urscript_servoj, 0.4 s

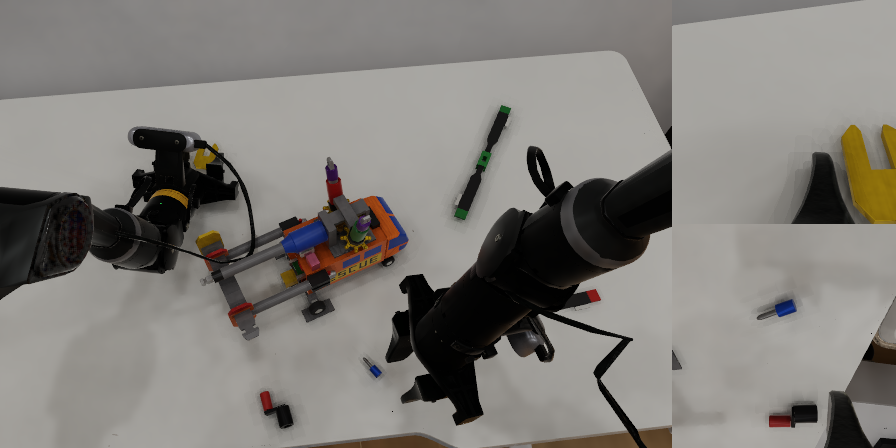R joints 37 116 -41 65 18 54, 194 -71 108, -7 35 -94, -98 -19 0, 38. L joints -14 165 -95 0 -46 1, 572 159 10, 88 -23 -42, -26 -97 0, 46. Camera 19 24 718, 51 -6 -86, -11 -99 0
servoj([0.6540, 2.0208, -0.7122, 1.1322, 0.3175, 0.9344]) # right
rq_move(159) # right
servoj([-0.2493, 2.8868, -1.6499, 0.0041, -0.8000, 0.0257]) # left
rq_move(138) # left

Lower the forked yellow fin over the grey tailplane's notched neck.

rq_move(158) # right
servoj([-0.2534, 2.8960, -1.6552, -0.0056, -0.8056, 0.0236]) # left
rq_move(143) # left
